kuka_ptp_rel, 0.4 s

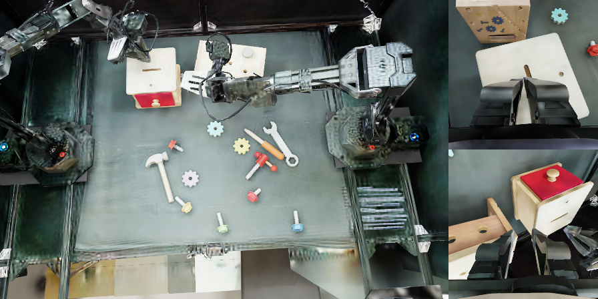R joints -7 13 8 -43 43 118, 148 36 152, 52 44 -73, -1 86 50, 24. L joints 57 0 23 -40 63 88, 239 171 150, -21 -57 -79, -96 27 6, 0. Camera -308 -23 995, 29 -2 -96, -6 -100 0

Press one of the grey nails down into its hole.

R: PTP_REL {A1 -5.38, A2 -6.47, A3 6.17, A4 5.72, A5 -2.69, A6 -8.32}
R: GRIP(16.1)
